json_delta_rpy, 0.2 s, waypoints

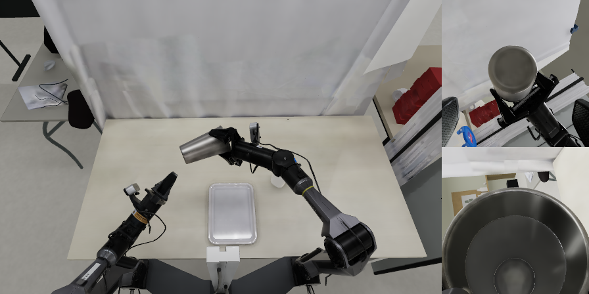R 337 1 373, 47 86 -19, -15 -14 -98, 82. L 230 141 345, 73 -63 27, -46 -17 87, 99. Camera -104 -16 1066, 52 1 -85, -2 -100 -2

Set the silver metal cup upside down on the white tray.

{"right": {"position": {"x": 0.1, "y": -0.1, "z": 0.2}, "rotation": {"roll": 0.1, "pitch": 0.1, "yaw": 0.0}, "grip": 0.66}, "left": {"position": {"x": 2.7, "y": -1.5, "z": 1.4}, "grip": 1.00}}
